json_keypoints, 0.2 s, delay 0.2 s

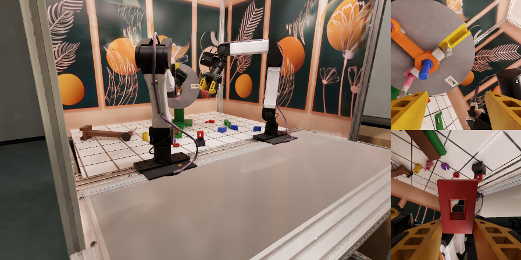R 199 -31 237, -17 63 -75, -83 -50 -23, 34. L 299 68 288, 73 -66 14, -48 -36 80, 65. Camera -667 608 328, 80 -54 -26, -55 -83 0
{"right": {"points": [219.8, -107.4, 327.5, 221.4, -18.0, 243.0, 176.5, -44.9, 230.8]}, "left": {"points": [211.4, 147.3, 270.9, 278.8, 52.3, 322.3, 319.9, 82.9, 254.0]}}

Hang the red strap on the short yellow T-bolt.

{"right": {"points": [227.3, -112.9, 373.9, 212.3, -0.4, 329.3, 178.2, -20.3, 311.7]}, "left": {"points": [191.0, 161.4, 270.8, 233.7, 54.3, 325.4, 298.7, 94.5, 284.9]}}
